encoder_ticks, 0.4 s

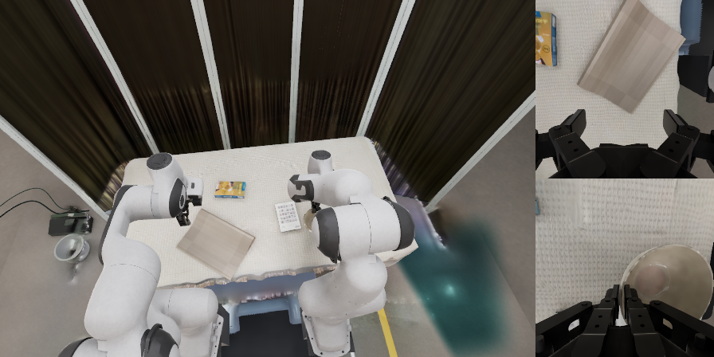R joints 0 0 -1 -147 -1 137 42, 405 -256 115, -17 -1 -99, -98 -5 17, 6. L joints -1 -41 -1 -153 0 114 44, 334 243 309, 2 1 -100, -100 1 -2, 85. Camera -156 -42 1256, 54 -1 -84, -7 -100 -3
2046,2047,2041,375,2037,3610,2531,6,2040,1583,2036,302,2050,3341,2550,85

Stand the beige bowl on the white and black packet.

2117,2172,2104,547,2055,3560,2652,0,2040,1583,2036,302,2050,3341,2550,85
